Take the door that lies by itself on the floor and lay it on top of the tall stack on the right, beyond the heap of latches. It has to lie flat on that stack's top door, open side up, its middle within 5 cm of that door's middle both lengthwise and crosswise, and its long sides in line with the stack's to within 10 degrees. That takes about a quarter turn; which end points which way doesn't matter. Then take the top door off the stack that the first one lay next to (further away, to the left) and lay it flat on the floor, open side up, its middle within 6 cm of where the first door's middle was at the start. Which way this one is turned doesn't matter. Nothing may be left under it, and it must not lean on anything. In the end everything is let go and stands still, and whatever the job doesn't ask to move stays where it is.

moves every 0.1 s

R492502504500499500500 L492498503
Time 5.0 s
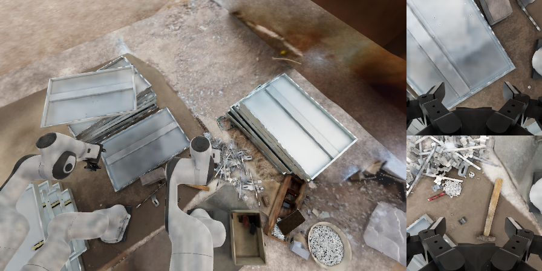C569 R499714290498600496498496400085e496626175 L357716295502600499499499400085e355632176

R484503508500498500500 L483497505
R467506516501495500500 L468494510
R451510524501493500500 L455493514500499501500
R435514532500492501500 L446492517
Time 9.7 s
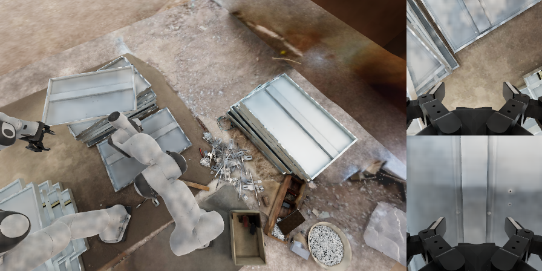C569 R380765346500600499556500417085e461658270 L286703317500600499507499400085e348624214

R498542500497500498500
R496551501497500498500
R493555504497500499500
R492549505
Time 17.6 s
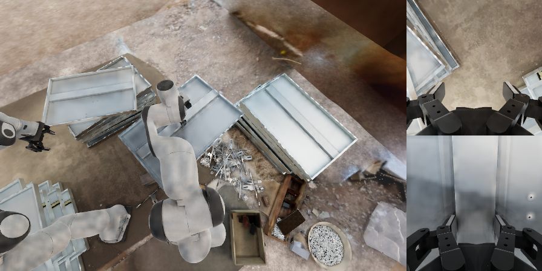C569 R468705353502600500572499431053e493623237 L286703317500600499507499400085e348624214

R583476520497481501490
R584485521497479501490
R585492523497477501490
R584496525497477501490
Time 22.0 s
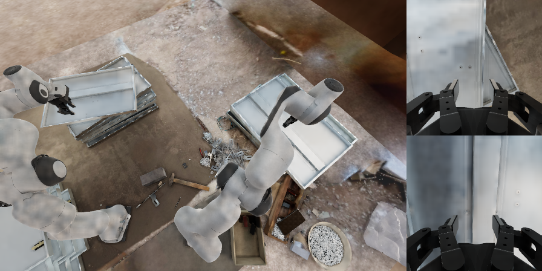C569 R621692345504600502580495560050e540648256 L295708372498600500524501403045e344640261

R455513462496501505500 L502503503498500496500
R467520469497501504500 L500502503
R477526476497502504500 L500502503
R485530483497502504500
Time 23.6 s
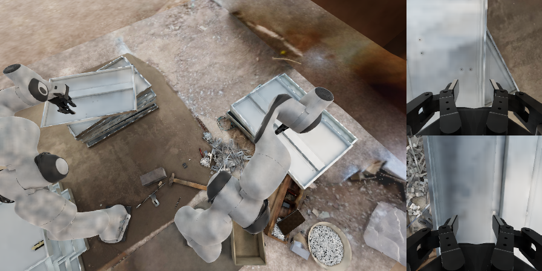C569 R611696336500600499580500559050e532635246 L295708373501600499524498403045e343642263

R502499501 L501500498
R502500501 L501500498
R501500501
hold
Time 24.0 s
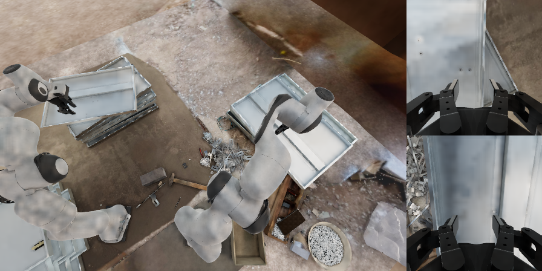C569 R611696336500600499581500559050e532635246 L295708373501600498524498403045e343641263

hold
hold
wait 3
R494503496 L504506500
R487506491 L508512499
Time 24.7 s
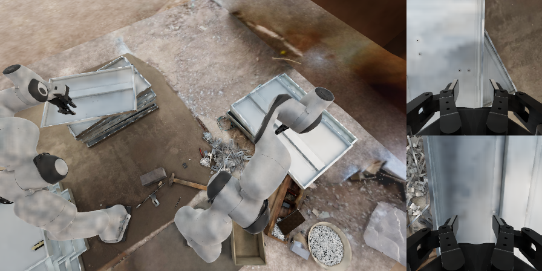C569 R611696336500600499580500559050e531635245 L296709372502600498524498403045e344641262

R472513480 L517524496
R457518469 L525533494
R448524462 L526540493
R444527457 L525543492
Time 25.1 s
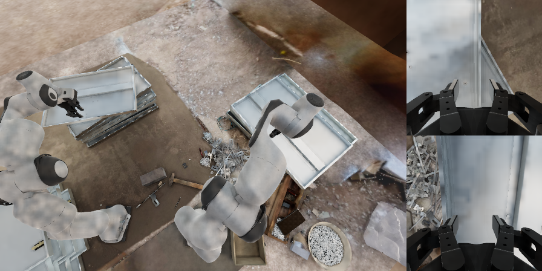C569 R603701331500600499580500560050e526630241 L302719371503600498522497402045e345640261

R455532463 L515540493501498502500
R466536470 L507535495501498502500
R479536479 L501528497501497503500
R486535486 L498523499501497502500
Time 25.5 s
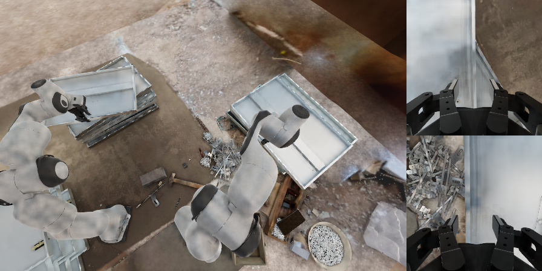C569 R595710325500600499580500560050e519625234 L306730369503600498521497402045e347639261

R491524491 L498514501501497502500
R493513493 L498508502501498502500
R495504495500501500460 L498503504501498502500
R496500496500501500460 L498501505501498502500
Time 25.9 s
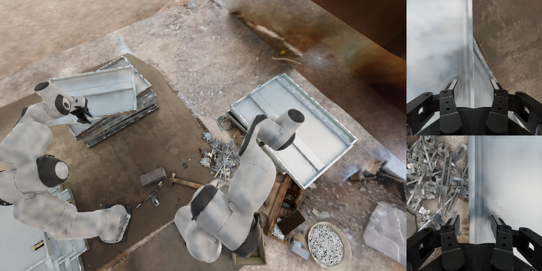C569 R594715324500600499580501560041e519625234 L306733369503600498522497402045e347639261

R496500496500501500460 L497500505501498502500
R496500496500501500464 L497500505501498502500
R496500496500501500474 L498500504501498502500
R497500497500500499484 L498500503
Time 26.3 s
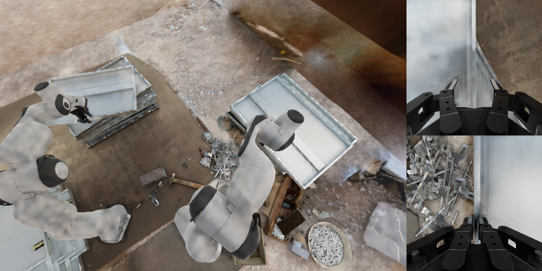C569 R593715323499600499580501559006e518624233 L306732370502600499523498403045e347639261

R502500500500500499493 L498501502
R502500500500500499495 L498501500
R502500500500500499495 L497501500
R502500500500500499495 L497501500
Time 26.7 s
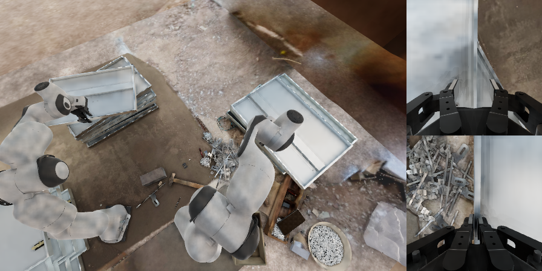C569 R593715323500600499580501559005e518624233 L306732370502600499524499403045e347639261

R502500500 L498501500
R502500500 L498501500
R502500500
R502500500
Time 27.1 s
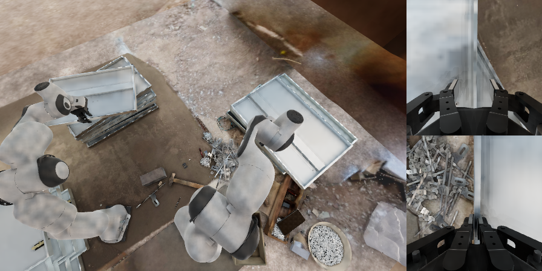C569 R593715323500600499580501559005e518624234 L305732370501600499524499403045e347639261

R509500505
R516500510
R529500519
R542499527
R553499535
R560499540
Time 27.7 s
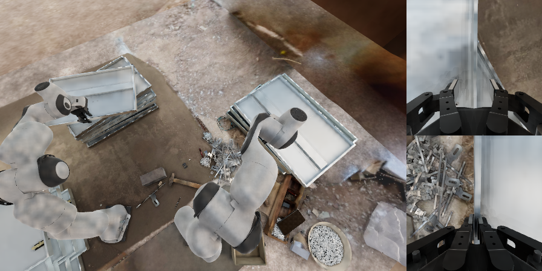C569 R599715327500600500581500558005e522627237 L305733370501600499524499403045e347639261

R556499538
R551499534
R538498526
R528498518
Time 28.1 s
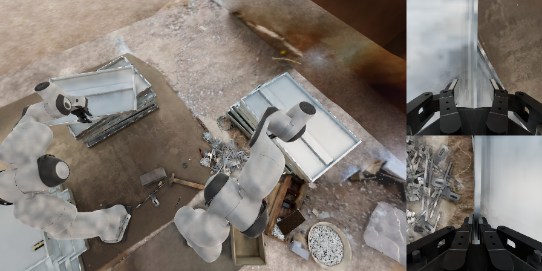C569 R608715334500600500582500557005e529633244 L305733370501600499524499403045e347639261

R514498509
R505499501
R504498501499498500540 L500500501500500500460
R504498501499498500540 L500500501500500500460
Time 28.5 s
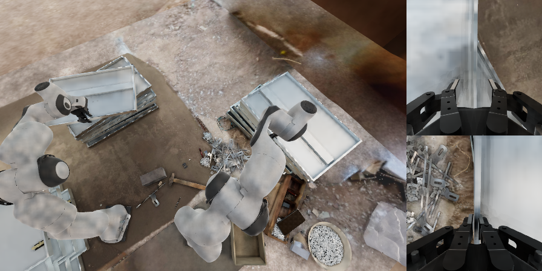C569 R609715334500600500582500557012e530634245 L305733370501600499524499403036e347639261

R504498501499498500540 L500500501500500500460
R503499500499498500534 L500500501500500500469
R502500500499497500525 L500500501500500500479
R502501500499498501515 L500500501500500500489
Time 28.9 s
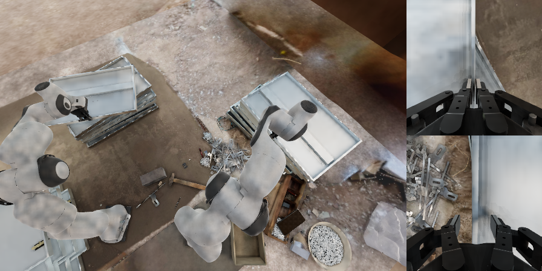C569 R610714335501600500582499558048e530634245 L305733369501600498523498403005e347639261

R501501500499498501506 L500500502500500500495
L500500501500500500495
L500500501500500500495
hold
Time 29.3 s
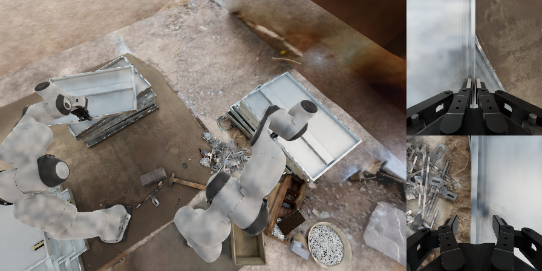C569 R610715335501600500581499559051e531634246 L305733369501600498523498403005e347639261

hold
hold
hold
hold
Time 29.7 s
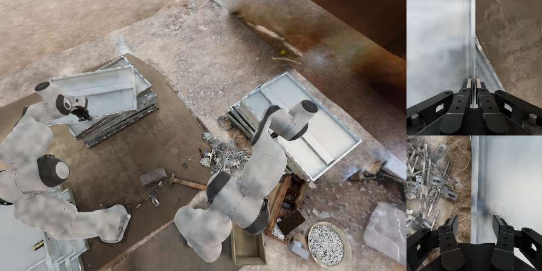C569 R610715335500600499581500559051e531635246 L305733369501600498523498403005e347639261

R499490500500500500534 L503500495
R499481500500500500534 L506500488
R500463500501500499531 L512499474
R500448499502500497521 L518499461
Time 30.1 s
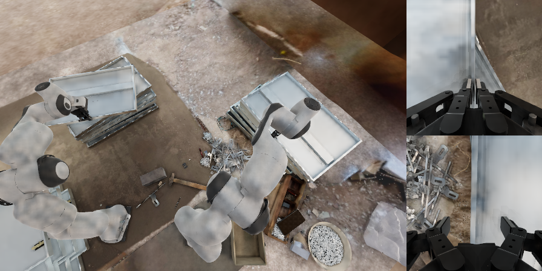C569 R610709335500600499581500559078e531634245 L305733369500600499523499403005e347639260

R500439499505500493512 L524499447
R498434498507500489500 L529499434
R496437497510500485500 L532499425
R495440496512500483500 L533499421
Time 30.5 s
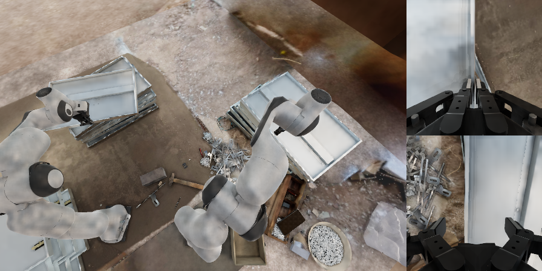C569 R612690336511599506579488560085e527631242 L310732361499600500524500403005e349634252

R494454496511501484500 L533499421
R492467494510502487500 L533499421
R491484494507502491500 L529498429
R491496495504502495500 L527498436
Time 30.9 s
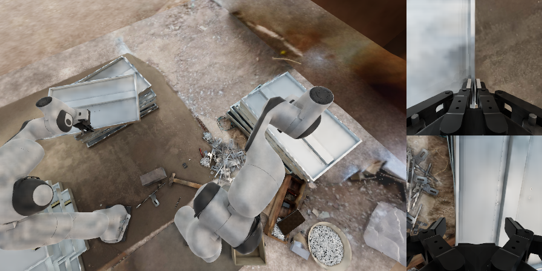C569 R612679336521597514577474559085e521626236 L316732347499600499524499403005e350628239

R492503496503502497500 L521498450
R493505497502503497500 L517498462
R494504498503503497500 L510498478
R494502498503503498500 L505498490
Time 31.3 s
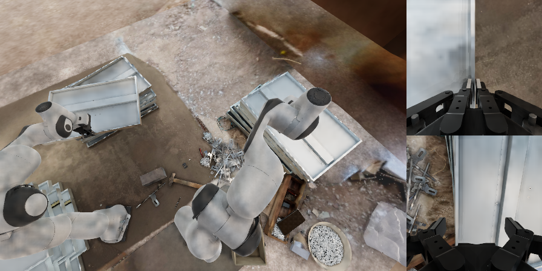C569 R612679336523596515577472558085e520625235 L318732341500600499524499403005e350626234

R493502496 L504488492500500499540
R495503495 L504478493500500499540
R497505495 L502462500500500499540
R500506497 L501449503499500499540
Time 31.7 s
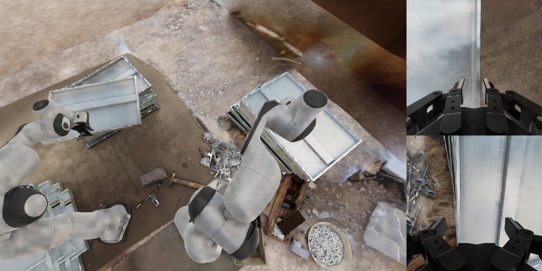C569 R610679335524596516577471556085e518624233 L317727344500600501524501403031e350626234

R501505499 L498454518498501499540
R501503501 L495463533497501499540
R501500502 L491481552497501499540
R501499503 L488496568496502498530
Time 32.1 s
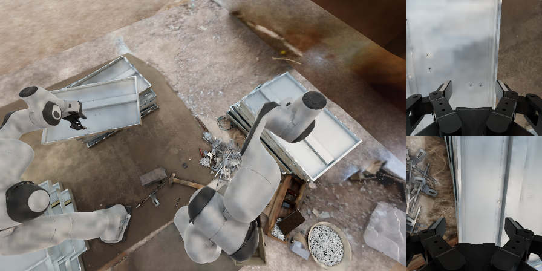C569 R610680334524596516578471556085e517624233 L314714355498600503524504403069e350628239

R501499503 L486506580495502497521
R501499503 L483510585495503497511
R501499502 L482509583495503496500
R501499502 L483506580496504496500
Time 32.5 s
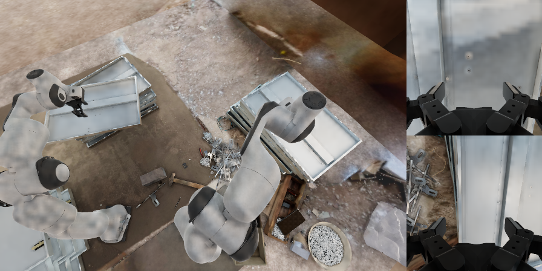C569 R610680334524596516577471556085e517624233 L309716378497600501524502403085e348640262

R502499502 L487503565497504496500
R502499502 L489500552498504496500
R501499502 L494497533498503496500
R501499502 L498495517498503496500
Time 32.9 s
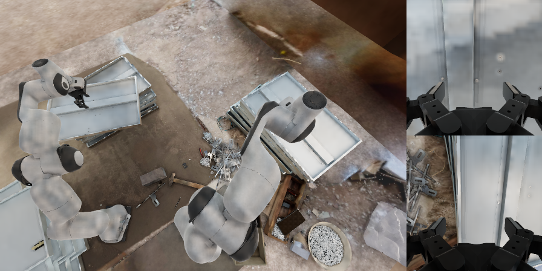C569 R610679335525596516577471556085e517624233 L306717393497600500523501403085e344656277

R501500502 L500495506498503496500
R501501502 L502495499499502495500
R500502501 L503495496499502495500
L503496494498502495500
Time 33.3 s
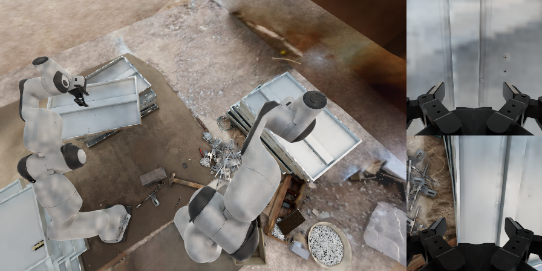C569 R611679335525596516577471556085e518624233 L305717395498600500523500403085e343660280

L502497494499502496500
L502499496499502497500
L502501498
L502501498
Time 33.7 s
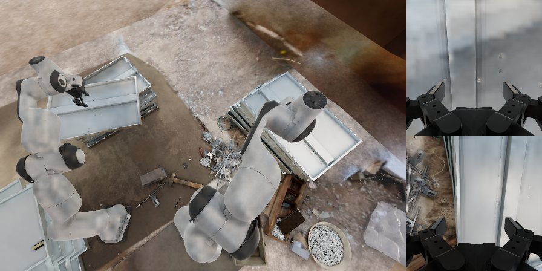C569 R611680335524596516578471556085e518624233 L306716394501600499521499402085e342660280

hold
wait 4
L498509504
L496518509499499500500
L493533516
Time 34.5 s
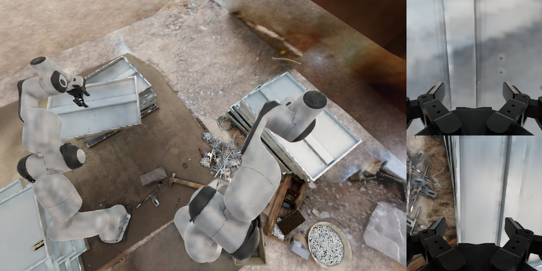C569 R610680335524596516578471556085e518624233 L306718394501600498521498402085e341662281

L490544522498499500500
L491545520
L493540517
L496530512
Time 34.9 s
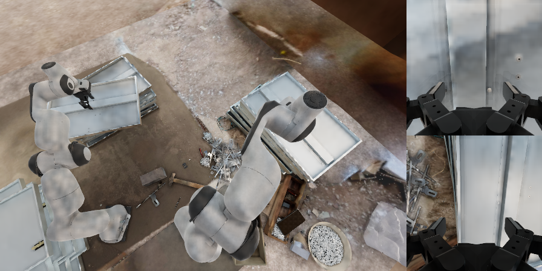C569 R610680335524596516578471556085e518624233 L303732398502600495521494402085e339672286

L498520509
L499509508
L499503508503499500500
L499500507503499500500
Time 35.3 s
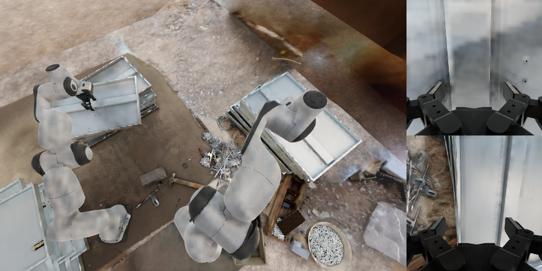C569 R610680335524596516577471556085e518624233 L304736398502600494521494402085e339674287

L499500507503499500500
L498500507503499501460
L498500507503499501460
L499500505502499501460
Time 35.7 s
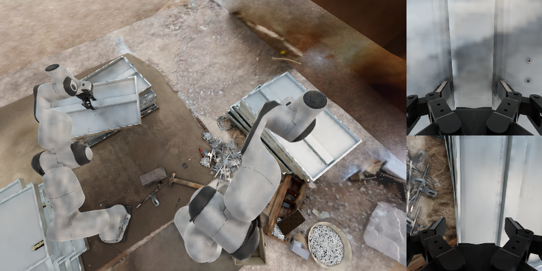C569 R610680335524596516577471556085e518624233 L303735400501600496521496402066e339674287

L499501503501499500460
L500503498499499500460
L500505499499499500460
L500504499499499500460
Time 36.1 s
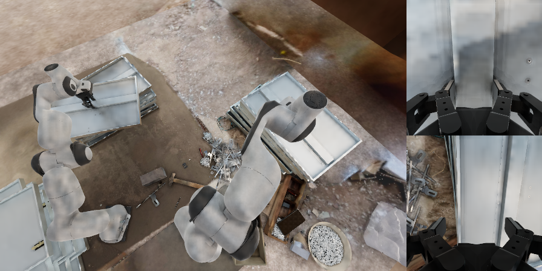C569 R610680335524596516577471556085e518624233 L303734400501600497521497402053e339674287

L500504499499499500460
L500504499
L500504499
L500504499
L500504499
L501495498
L501485498500499500490
L505472494501499500490
L508458491502499501490
L520450480
L532443470
L536440465
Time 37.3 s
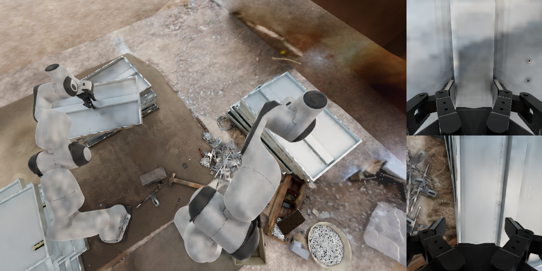C569 R610680335524596516577471556085e518624233 L307733398502600497521496402053e341669285

L535440462
L522447466
L509455473502499502490
L499461480503499503490
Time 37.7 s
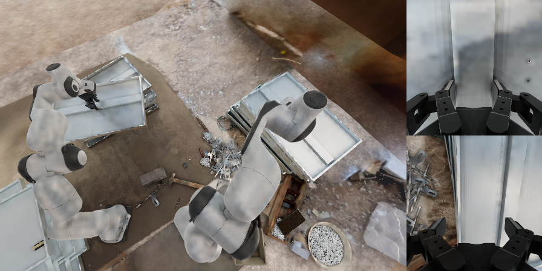C569 R610680335524596516577471556085e518624233 L316727393504600496521495402053e346657279

L494464486503499503490
L493465490503500504490
L495463492503500504490
L496462494504500503490
